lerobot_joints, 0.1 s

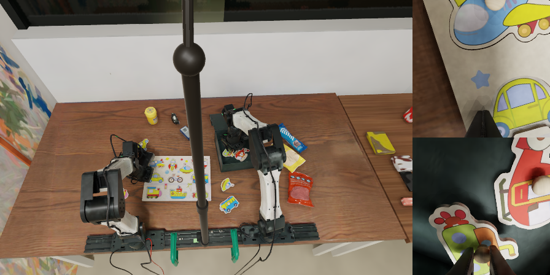R joints 14 122 90 -60 -3 67, 380 -144 39, -4 4 -100, -80 -60 1, 12. L joints 5 87 38 -27 11 21, 274 241 20, 26 -16 -95, -32 -95 8, 0. Camera -199 1 997, 56 -3 -82, -5 -100 0
{"right_j1.pos": 14.2, "right_j2.pos": 122.2, "right_j3.pos": 90.4, "right_j4.pos": -59.9, "right_j5.pos": -3.1, "right_j6.pos": 66.9, "right_grip.pos": 13, "left_j1.pos": 5.0, "left_j2.pos": 87.3, "left_j3.pos": 38.2, "left_j4.pos": -26.6, "left_j5.pos": 10.6, "left_j6.pos": 21.0, "left_grip.pos": 0}

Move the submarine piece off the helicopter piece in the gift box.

{"right_j1.pos": 15.3, "right_j2.pos": 124.0, "right_j3.pos": 92.6, "right_j4.pos": -58.9, "right_j5.pos": -4.7, "right_j6.pos": 68.6, "right_grip.pos": 0, "left_j1.pos": 5.0, "left_j2.pos": 87.9, "left_j3.pos": 37.3, "left_j4.pos": -27.3, "left_j5.pos": 10.3, "left_j6.pos": 21.0, "left_grip.pos": 0}
